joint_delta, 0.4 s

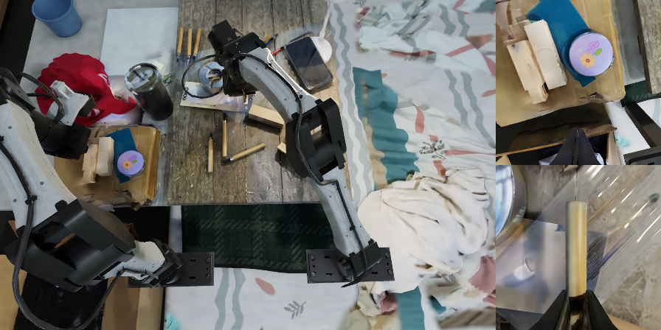R joints 30 143 131 -66 10 26, 476 28 59, 28 -4 -96, 6 -100 6, 11. L joints 36 91 91 -85 7 51, 249 376 205, 15 -6 -99, -26 -96 1, 0. Camera -14 23 824, 33 0 -95, -2 -100 -1

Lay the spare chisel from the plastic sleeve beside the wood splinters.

R526424430482481305496
